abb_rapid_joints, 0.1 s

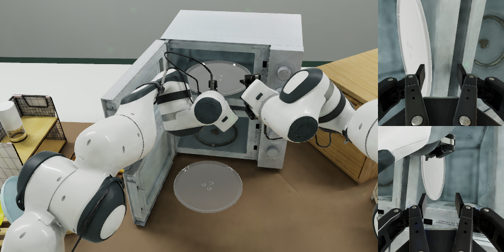R joints 5 4 14 -100 -132 182 44, 666 -64 391, 90 36 -25, 26 4 97, 50. L joints -56 20 29 -95 54 160 15, 738 34 302, 88 -1 -48, -48 -2 -88, 51. Camera -266 -16 967, 78 11 -61, 11 -99 -4
T_ROB_R: MoveAbsJ [5.1,4.1,13.7,-100.0,-131.5,181.9,44.3], vmax, fine, tool0;
T_ROB_R: g_MoveTo 50.3;
T_ROB_L: MoveAbsJ [-55.9,19.8,29.0,-95.0,54.5,159.8,14.9], vmax, fine, tool0;
T_ROB_L: g_MoveTo 50.7;

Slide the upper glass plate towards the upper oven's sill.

T_ROB_R: g_MoveTo 50.8;
T_ROB_L: MoveAbsJ [-59.0,15.3,31.0,-102.3,60.7,158.9,9.7], vmax, fine, tool0;
T_ROB_L: g_MoveTo 51.0;
